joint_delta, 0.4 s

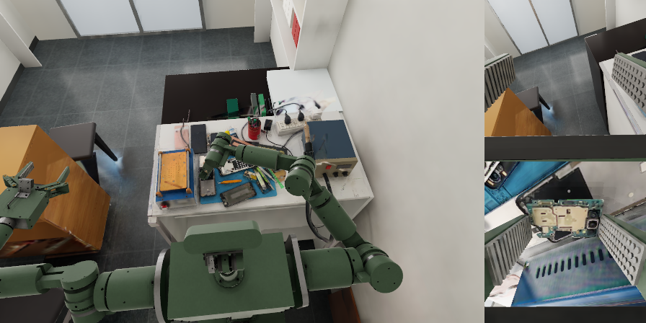R joints -141 -123 149 -46 -32 -61 3, 511 96 47, 19 30 -93, -88 47 -2, 65. L joints -138 1 58 -128 83 -99 159, 340 511 444, 94 1 -35, -10 -95 -29, 85. Camera -123 -32 1125, 53 -4 -85, -9 -100 -1

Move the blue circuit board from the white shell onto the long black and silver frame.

R496498496497499507500489
